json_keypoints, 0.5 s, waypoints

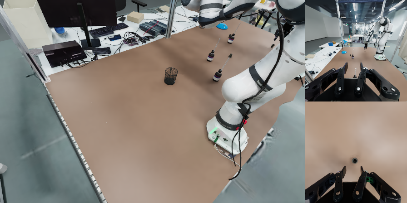R 231 -811 95, 0 0 -100, -69 -72 0, 53. L 461 168 450, 1 -96 -29, -100 -2 0, 47. Camera -57 1143 755, 46 -46 -76, -63 -77 8
{"right": {"points": [230.4, -811.5, 214.8, 256.0, -785.0, 94.9, 205.7, -837.9, 94.7]}, "left": {"points": [459.4, 283.0, 484.9, 428.0, 167.6, 450.5, 494.5, 168.7, 450.2]}}

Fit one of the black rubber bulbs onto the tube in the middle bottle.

{"right": {"points": [237.3, -823.4, 174.2, 263.0, -796.8, 54.3, 212.3, -850.0, 54.2]}, "left": {"points": [459.5, 283.0, 484.9, 428.3, 167.6, 450.4, 494.2, 168.7, 450.2]}}
